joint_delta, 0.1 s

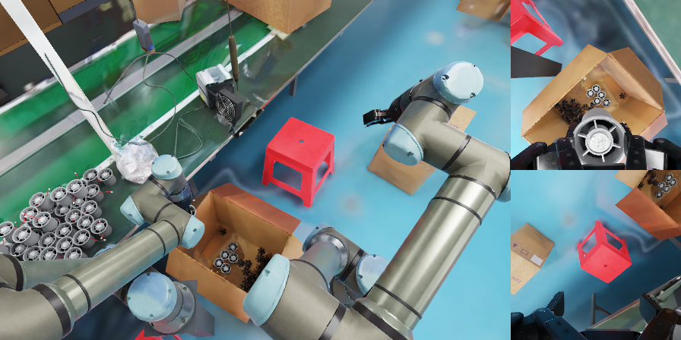R joints 45 -128 111 -96 -72 -40, 372 -366 1150, 48 -3 -88, 1 100 -3, 88. L joints 53 -111 146 -125 -91 41, 293 247 803, 0 0 -100, 98 21 0, 52. Camera -157 32 1779, 54 -3 -84, -8 -100 -1

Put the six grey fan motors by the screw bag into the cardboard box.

L389589551361498390483
